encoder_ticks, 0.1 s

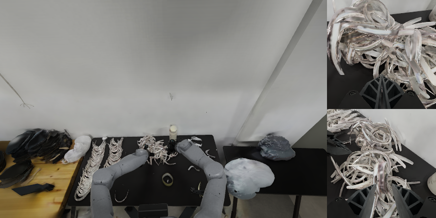R joints -11 -60 -22 -56 79 13 24, 614 -79 120, 45 56 -70, 78 -62 0, 23. L joints 16 -66 16 -65 -114 20 32, 604 83 64, 57 -11 -81, -18 -98 1, 0. Camera -71 -44 1277, 71 -2 -71, -5 -100 -2
1925,1365,1803,1416,2952,2197,2319,23,2233,1296,2228,1309,747,2281,2410,0

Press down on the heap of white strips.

1881,1289,1802,1525,2953,2176,2344,24,2235,1296,2229,1310,747,2282,2410,0
